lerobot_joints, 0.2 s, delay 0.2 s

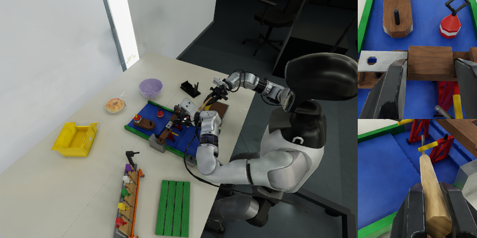R joints -21 -51 -1 -8 33 28 58, 309 -135 121, 44 81 -38, 88 -48 0, 12. L joints -67 23 -59 0 -90 15 77, 392 -2 107, 88 -2 -47, -2 -100 1, 34. Camera 143 435 701, 31 -56 -77, -88 -48 0
{"right_j1.pos": -20.9, "right_j2.pos": -51.3, "right_j3.pos": -1.3, "right_j4.pos": -8.1, "right_j5.pos": 33.3, "right_j6.pos": 27.6, "right_j7.pos": 57.8, "right_grip.pos": 14, "left_j1.pos": -66.6, "left_j2.pos": 23.2, "left_j3.pos": -59.2, "left_j4.pos": -0.4, "left_j5.pos": -89.7, "left_j6.pos": 15.3, "left_j7.pos": 76.7, "left_grip.pos": 42}

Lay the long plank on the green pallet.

{"right_j1.pos": -21.0, "right_j2.pos": -51.8, "right_j3.pos": -1.4, "right_j4.pos": -8.3, "right_j5.pos": 33.4, "right_j6.pos": 27.9, "right_j7.pos": 57.8, "right_grip.pos": 0, "left_j1.pos": -64.9, "left_j2.pos": 26.2, "left_j3.pos": -58.6, "left_j4.pos": -5.8, "left_j5.pos": -90.1, "left_j6.pos": 15.3, "left_j7.pos": 78.5, "left_grip.pos": 0}
